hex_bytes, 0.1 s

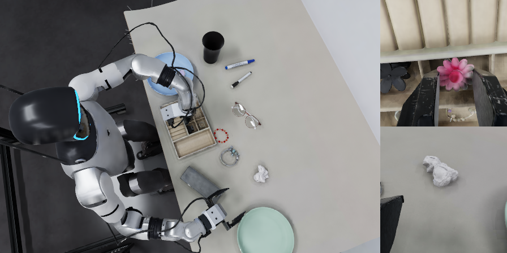R 145 825 -33, 83 21 52, 55 -13 -83, 83. L -12 888 279, -1 100 -1, -27 0 96, 21. Camera 913, 0 97 26, 100 0 0

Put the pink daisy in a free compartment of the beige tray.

8008008008008008000007FE80080D800800800CD1
